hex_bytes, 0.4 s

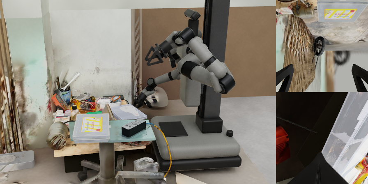R -32 936 2196, -58 74 -34, -44 -64 -64, 0. L 51 408 1569, -77 63 -6, 8 1 -100, 89. Camera 946, 0 34 94, 100 0 0

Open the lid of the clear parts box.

7EF822824800800800FFF800800800800800800024
